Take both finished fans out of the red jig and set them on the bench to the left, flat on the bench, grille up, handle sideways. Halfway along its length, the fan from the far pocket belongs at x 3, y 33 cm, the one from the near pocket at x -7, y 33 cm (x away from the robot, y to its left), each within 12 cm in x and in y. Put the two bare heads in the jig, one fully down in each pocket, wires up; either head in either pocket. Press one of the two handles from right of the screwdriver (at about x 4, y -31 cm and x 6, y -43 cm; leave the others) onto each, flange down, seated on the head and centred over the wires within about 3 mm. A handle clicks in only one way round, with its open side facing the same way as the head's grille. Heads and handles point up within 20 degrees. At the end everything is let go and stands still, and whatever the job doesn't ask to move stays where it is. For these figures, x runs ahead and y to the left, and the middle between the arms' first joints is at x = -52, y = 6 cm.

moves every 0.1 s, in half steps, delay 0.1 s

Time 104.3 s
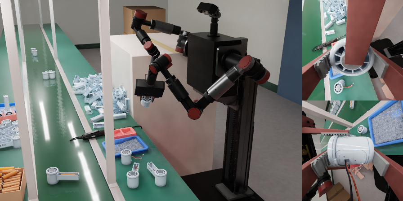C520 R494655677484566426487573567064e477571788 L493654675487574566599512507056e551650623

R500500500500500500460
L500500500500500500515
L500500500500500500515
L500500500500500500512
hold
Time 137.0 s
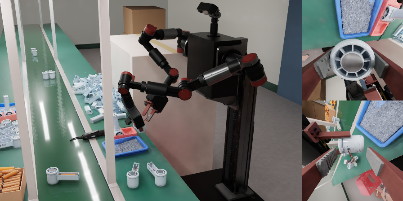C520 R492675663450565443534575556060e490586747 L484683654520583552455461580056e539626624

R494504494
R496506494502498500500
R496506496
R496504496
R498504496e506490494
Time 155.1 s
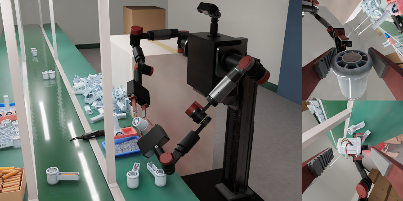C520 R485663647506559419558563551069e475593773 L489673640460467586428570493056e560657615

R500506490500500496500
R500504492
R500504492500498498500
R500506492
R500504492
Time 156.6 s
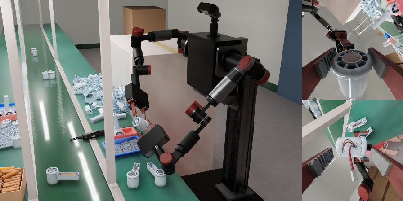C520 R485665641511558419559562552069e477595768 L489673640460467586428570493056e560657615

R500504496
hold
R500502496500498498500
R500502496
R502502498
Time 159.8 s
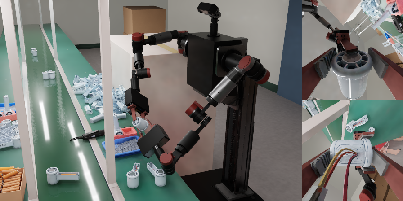C520 R485669635512558419560560552064e479602763 L489673640460467585429570493056e560657615

R500500500500500500460
R500500500500500500460
hold
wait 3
L500500500500500500515
L500500500500500500515
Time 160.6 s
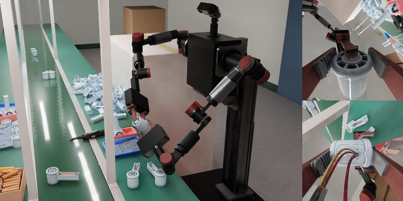C520 R485669635512558419560560552064e479602763 L489673640460467585428570493057e560657615

L500500500500500500511
hold
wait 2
R498490504 L504492494
R498480508 L506486488
R498476510 L506486486
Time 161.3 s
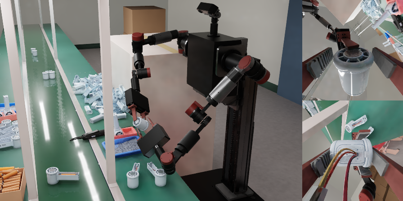C520 R486669636512558420560560553064e479601763 L490672639460467586428569493070e560657616

R494474510 L506486486
R496474510 L506486486
R496474510 L508486486
R496476508 L508484486
R494476508 L506484486
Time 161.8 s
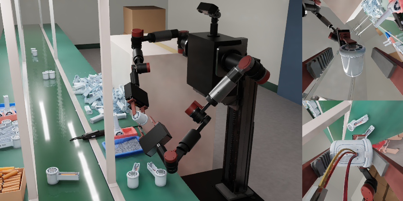C520 R485662639512558420560560553064e477596766 L492668635460467586428569493070e560657617

R496476510 L506486488
R496474510 L506486486
R496474510 L506484486
R496476510 L506484486
R498486506 L504492492
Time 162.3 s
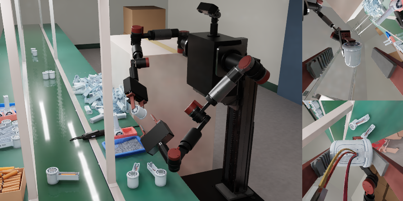C520 R484656641512558420560560553064e476592769 L494665632460467586429570493070e560657618

R500496502
hold
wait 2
R506510504504496504490e500498498
R521542521512488514490e504492490
R533580543523480527490e509480482
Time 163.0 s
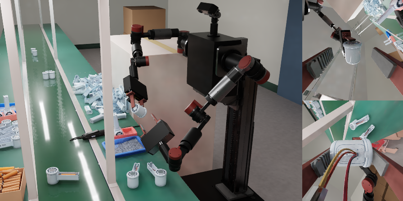C520 R484656643512560421558560555064e477590769 L494664631460467586428569493070e559657618

R536612569535470539490e515470472
R525626597543464547490e521462467
R502628622548460554490e525458465
R472616641550458558490e529456463
R445596650552458558490e533454463
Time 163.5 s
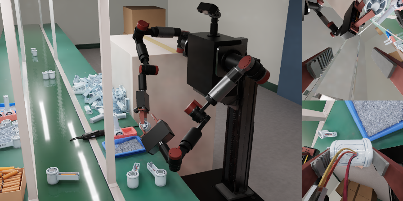C520 R489688668501588453511547588064e481582762 L494664631460467586428569493070e559657618

R421566648550460556490e535456463
R410536637544466551490e533460469
R414512615539472543490e531466475
R431498586529480531490e525476481
R456494549515488518490e514486490
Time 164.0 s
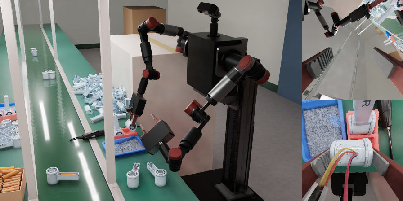C520 R469700705468594487468502595064e489572754 L494664631460467586428569493070e559657618

R484496516506496508490e506496496
hold
hold
hold
hold
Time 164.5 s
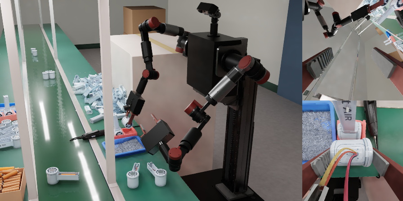C520 R465700709463592491465495593064e491570753 L494664631460467586428569493070e559657618

R502510502
R504518502
R504520502500500498490
R504518502
R502512502
R500512500
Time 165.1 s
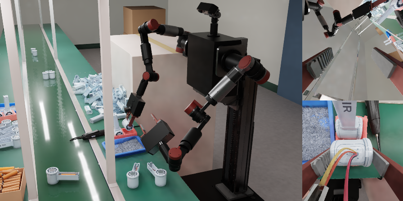C520 R465703709463592491465495594064e490573752 L494664631460467586428569493070e559657618

R500514500
R502514502498500498490
R502512500
R500510500
R500510500
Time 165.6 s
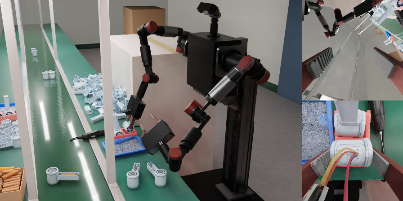C520 R466707709464593490465497593064e489576752 L494664631460467586428569493070e559657618

R500510500
R498506500
R500504500
R500506500
R500508500
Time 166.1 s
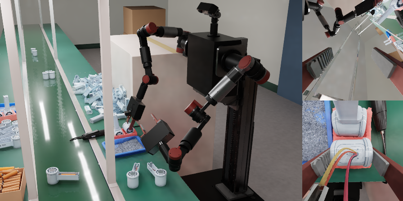C520 R466708709464593490465497594064e488578752 L494664631460467586428569493070e559657618

R500506502
R500504502
R500504500
R500506500
R500504500
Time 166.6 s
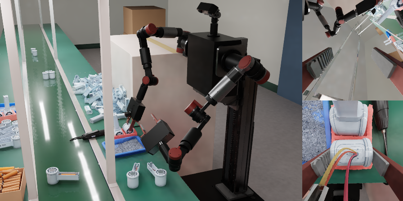C520 R466710709464593490465497594064e488579752 L494664631460467586428569493070e559657618

R500504500
R500504500
R498504500
R498504500
R500504500
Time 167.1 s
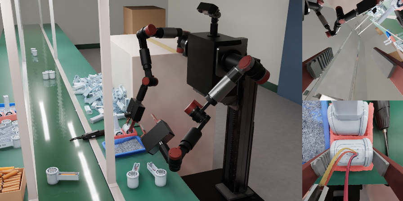C520 R466711709464593490465497594064e488580752 L494664631460467586428569493070e559657618

R500504500
R500506500
hold
hold
hold
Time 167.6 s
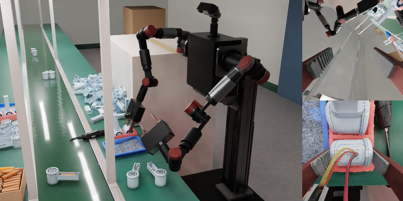C520 R466712709464593490465497594064e487581751 L494664631460467586428569493070e559657618

hold
R500500500500500500514
R500500500500500500506
hold
hold
hold
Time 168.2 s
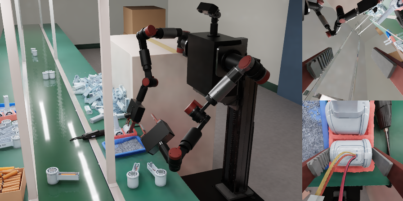C520 R466712709464593490465497594070e487581751 L494664631460467586428569493070e559657618

hold
R500488500
R500478500
R500474500
R500474500
R498476498
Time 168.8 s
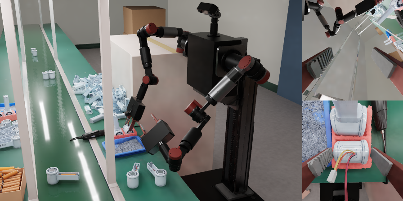C520 R466708709464593490465496593070e488577752 L494664631460467586428569493070e559657618

R498476500
R500474500
R500474498
R500486500
hold
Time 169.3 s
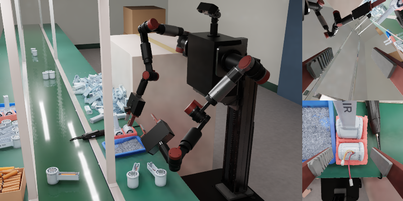C520 R466702709464593490465496593070e490572753 L494664631460467586428569493070e559657618

hold
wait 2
R496500504500504500500e500500498
R486502516500512500500e500502500
R475506531500524500500e498502502
R463506547500536500500e496502504
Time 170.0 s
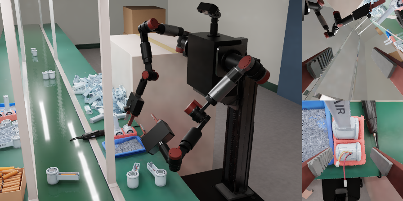C520 R464702712463593492471496596070e490572753 L494664631460467586428569493070e559657618

R452508563500548500500e494502506
R446508578498560502500e492504508
R443506590496568504500e490502512
R441502602496574506500e490502512
R443500610496580510500e490504512
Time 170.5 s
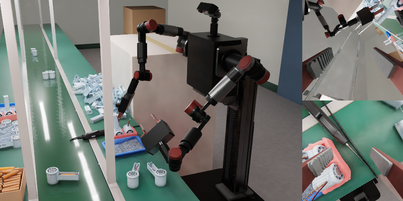C520 R449703732462592511526499597070e488572755 L494664631460467586428569493070e559657618

R446498614494588512500e490504512
R450494619492592514500e490504514
R456490619491594518500e488504516
R464488617491598522500e488504516
R473486611489598524500e488504514
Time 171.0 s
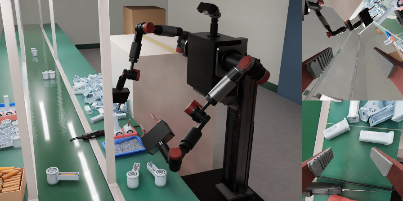C520 R436702764470589535590514541070e485573759 L494664631460467586428569493070e559657618

R477484605489598528500e490504516
R481484595489598530500e488506516
R485484586487596530500e490504514
R488484576487594532500e490504514
R488484564489590532500e490506514
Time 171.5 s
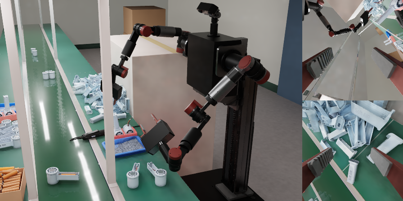C520 R430697790486587546577539450070e482574763 L494664631460467586428569493070e559657618

R488486552487586530500e490506514
R487488544487582530500e492504514
R487488536489576530500e492504512
R485490528489570528500e494504510
R483490519489562524500e494504510
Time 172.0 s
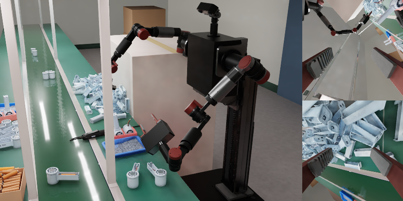C520 R426693802496590543504543410070e480575766 L494664631460467586428569493070e559657618

R484490514489554522500e494502510
R484492510489548520500e496502508
R486494508492540516500e496504506
R488494506494532512500e496502506
R492496502496522508500e498502504
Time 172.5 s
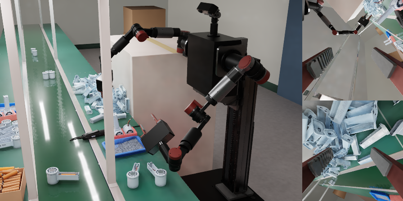C520 R422691805497593536455531416070e478576768 L494664631460467586428569493070e559657618

R496498502498512504500e500500502
Re500500500
hold
hold
hold
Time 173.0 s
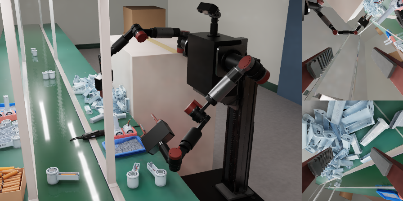C520 R421690806498594535448529420070e478577769 L494664631460467586428569493070e559657618

hold
R500502500498504502500e500500498
R502506498498514504500e500504498
R502512496496528508500e498510498
R502518492492540512500e496516496
R502522488490550514500e496522494
R498524484488560514500e494528494
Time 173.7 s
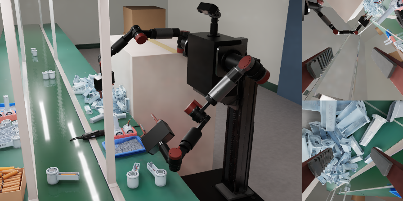C520 R421693805499595531427520435070e477579768 L494664631460467586428569493070e559657618

R495526478486566516500e494530494
R493530470483568517500e496530492
R489530464484570516500e496532492
R485530458482570513500e496534494
R483530451482566513500e498534492
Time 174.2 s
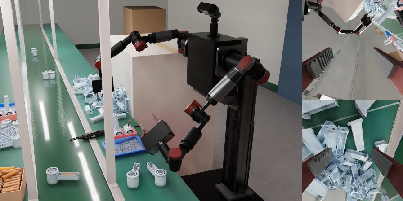C520 R419701797500599516400501492070e476588767 L494664631460467586428569493070e559657618

R484528449482562511500e498532492
R484526447480558509500e498532494
R484524447482552505500e500530494
R487520454484544504500e500528496
R489516462486536504500e500520496
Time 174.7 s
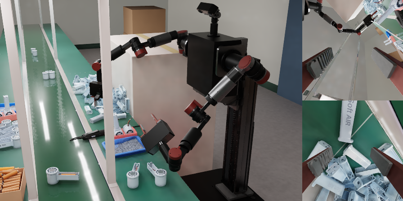C520 R415708783496600500412497547070e475596765 L494664631460467586428569493070e559657618

R491512470490526502500e500516498
R495506482494514500500e500510498
R498502494498506500500e500504500
hold
hold
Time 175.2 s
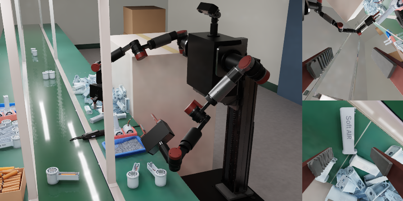C520 R414710778495600494421500561070e476600764 L494664631460467586428569493070e559657618

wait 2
R498518494e500512502
R502552484e500536502
R506558484e500540502
R504528494e500518500
R502504500
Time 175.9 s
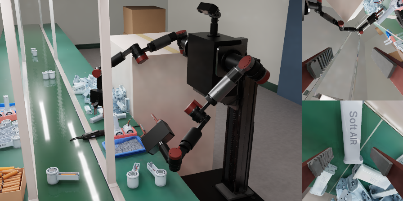C520 R415719775496600494421500561070e476605765 L494664631460467586428569493070e559657618

hold
hold
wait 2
R496508498500500502476
R494514498500498502476
R496516500500498502485
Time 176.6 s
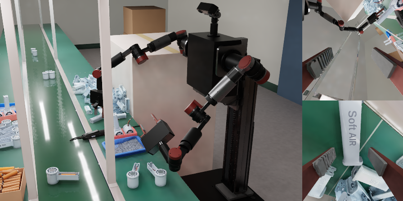C520 R414719775494600494421499561055e476606765 L494664631460467586428569493070e559657618

R498518500500500500495
R500512500
R502508502
R500506500
R500504500502500500460
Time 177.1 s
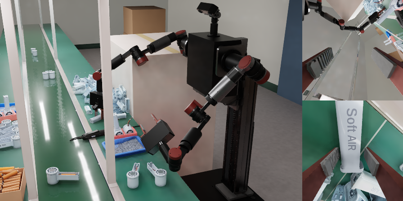C520 R413722774494600494420499561046e475608766 L494664631460467586428569493070e559657618

R500502500502500500460
R500500500500500500464
R500500502500502500470
R500500500500500500470
R500500500500500500470
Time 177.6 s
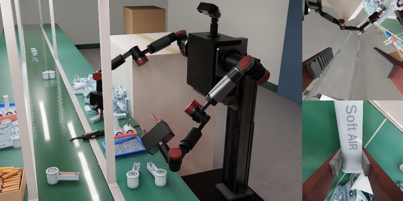C520 R413723775494600495421498561030e475608766 L494664631460467586428569493070e559657618

R500492500
R500482500
R498480500498492506490
R496480502498484514490
R496480504498484516490
R492482504496482514490
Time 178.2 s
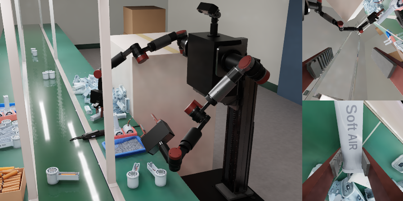C520 R413719776488599494416494554030e476604763 L494664631460467586428569493070e559657618

R494490502498490508490
hold
hold
hold
hold
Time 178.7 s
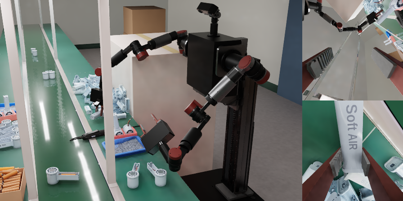C520 R412717776484598491413490549030e476600763 L494664631460467586428569493070e559657618

R502498492498498500490e500498500
R509490466492492496490e500492498
R518480433484484494490e502486496
R525468401476476493490e504480490
R532452373468468495490e508474488
R541434351462460497490e508468486
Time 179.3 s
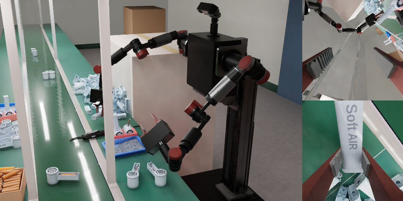C520 R417712759491596475407500536030e477596761 L494664631460467586428569493070e559657618

R547414335458454499490e510466486
R553394328452450503490e512464484
R561374330446448506490e514464484
R567356338444446510490e516462484
R573344350441446516490e516462484
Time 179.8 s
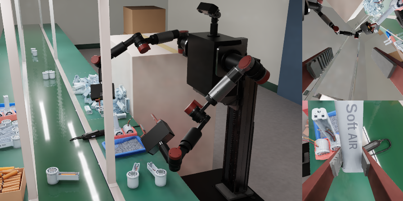C520 R431684714511575435401503487030e480587758 L494664631460467586428569493070e559657618

R576338370441450520490e518462487
R573340392443454520490e518464487
R571350414447460520490e516470488
R566370438451466521490e516472490
R555390456459472519490e512478492
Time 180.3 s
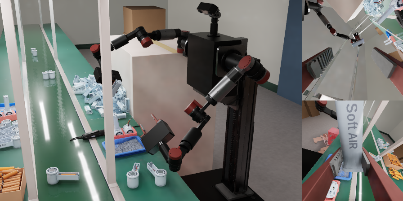C520 R451642683534538414419467453030e485578754 L494664631460467586428569493070e559657618

R539420473472482513490e510484494
R522454485484490508490e506490496
R508484494494496502490e502498498
hold
hold
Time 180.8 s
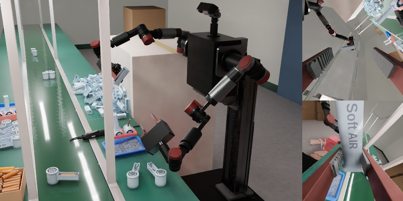C520 R458627677542525413428451451030e486575753 L494664631460467586428569493070e559657618

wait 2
R504504498496500498490e498504500
R514510492488500492490e494520500
R526518487477502483490e488538500
R532526485465504477490e482558501
R532532485457510473490e480576503
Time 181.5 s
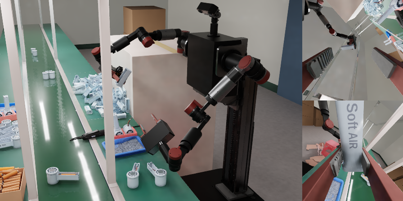C520 R463629675543509410424450458030e485582753 L494664631460467586428569493070e559657618

R528534489453520469490e484588506
R518538497449532464490e490600508
R504548508451544464490e496612510
R489562522457556463490e504616514
R481578535465566461490e514620516
